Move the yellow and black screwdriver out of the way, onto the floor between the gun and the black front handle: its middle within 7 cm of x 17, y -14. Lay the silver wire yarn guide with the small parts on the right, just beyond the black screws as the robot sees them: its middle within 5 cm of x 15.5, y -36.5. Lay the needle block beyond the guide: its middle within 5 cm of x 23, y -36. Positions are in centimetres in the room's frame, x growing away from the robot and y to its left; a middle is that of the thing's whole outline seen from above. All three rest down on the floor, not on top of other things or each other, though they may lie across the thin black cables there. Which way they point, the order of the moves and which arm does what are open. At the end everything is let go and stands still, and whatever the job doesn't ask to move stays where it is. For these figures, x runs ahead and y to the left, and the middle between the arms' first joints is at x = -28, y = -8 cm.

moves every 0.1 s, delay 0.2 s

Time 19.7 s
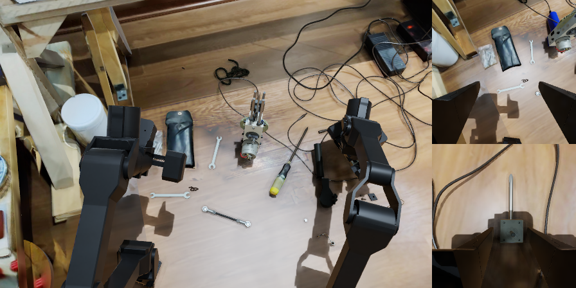C562 R604727355538591515537500407049 L463677332511586549597500478086

R496488498
R495486497
R496491498
R497493498
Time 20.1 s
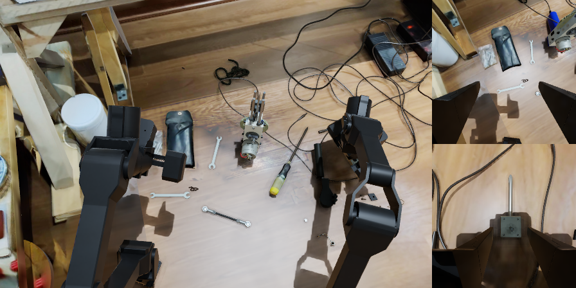C562 R603723355538591515537500407047 L463677332511586549597500478086

R496492498
R498494499
R500498500
hold
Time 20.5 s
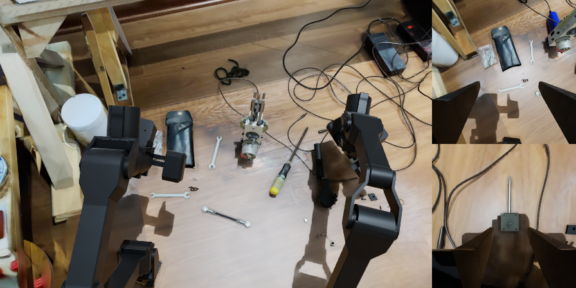C562 R601720354538591515537500407047 L463677332511586549597500478086

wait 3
R500500496500502501500
R499498485501506505500
R497497468502512509500
R494497453503518514500
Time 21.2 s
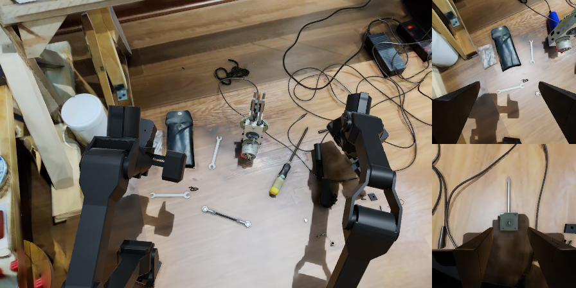C562 R601720353538592515535501406047 L463677332511586549597500478086

R489498442503524517500
R484499434504528520500
R477501430503530521500
R471504430502531521500
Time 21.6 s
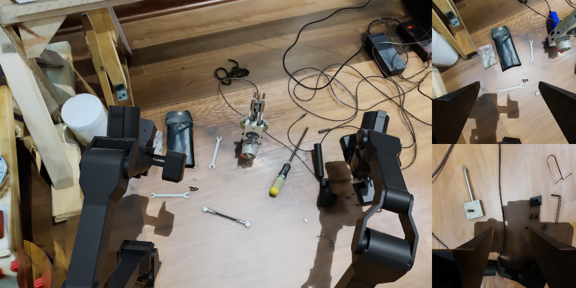C562 R599718337525596511512508401047 L463677332511586549597500478086

R468506434502530520500
R468507441501528519500
R470508452500525516500
R475506465500519512500
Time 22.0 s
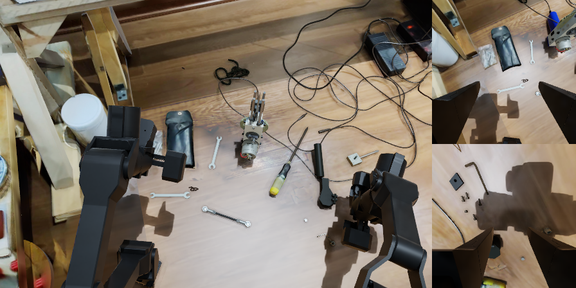C562 R587719306499600509462508408047 L463677332511586549597500478086

R484504480500511508500
R493502492500504503500
hold
hold
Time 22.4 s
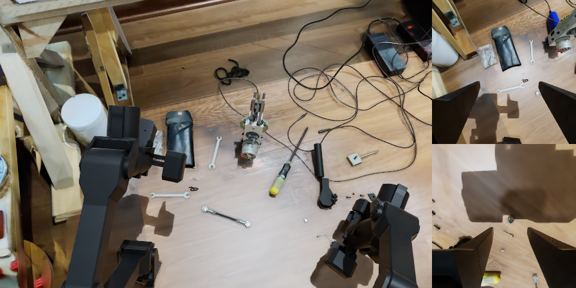C562 R578720294487599510441501419047 L463677332511586549597500478086

hold
hold
R500505500500502500478
R500510500500503500478
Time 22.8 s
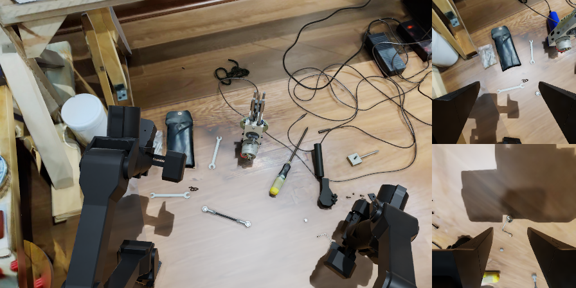C562 R578720294487599511442501419047 L463677332511586549597500478086

R498513500499503501490
R498513501499501501510
R498511502
R498511500
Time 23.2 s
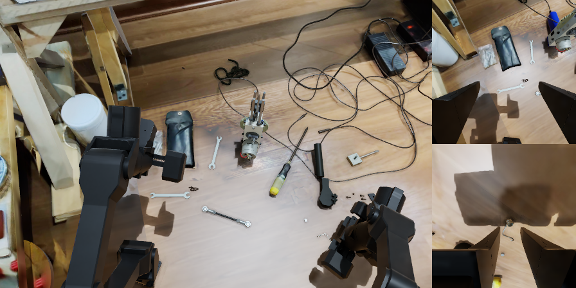C562 R578724294487599511439500421028 L463677332511586549597500478086

R499509500
R499505500500500500482
R499502500500500500482
R499500500500500500494
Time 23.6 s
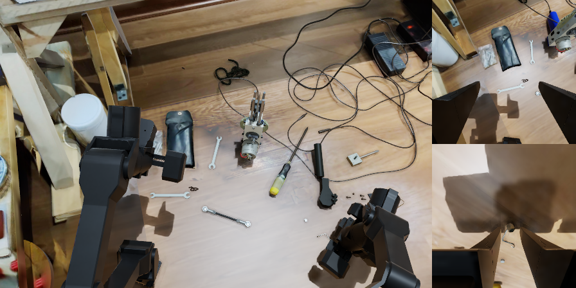C562 R577728294487599511439500421020 L463677332511586549597500478086

hold
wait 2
R500497499
R500493500
R504491498
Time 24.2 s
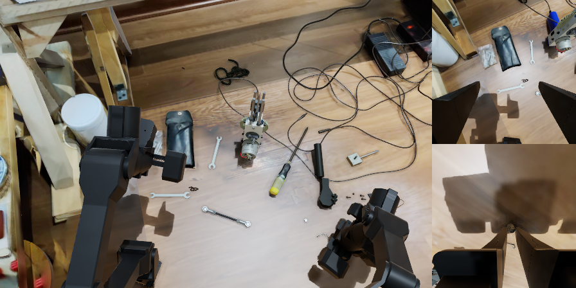C562 R577728294487599511439501421010 L463677332511586549597500478086

R510491498
R513492496
R512492496
R507495498
